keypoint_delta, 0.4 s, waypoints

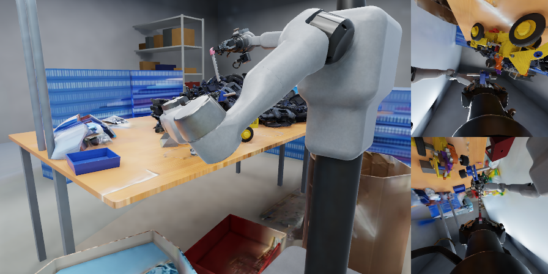R 30 -99 1138, -59 18 -79, 71 -35 -61, 9. L 48 72 1085, 48 -22 85, -82 25 52, 20. Camera 295, 0 23 97, 100 0 0

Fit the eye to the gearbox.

R491509502525495479516506493 L499497507521495487489506507
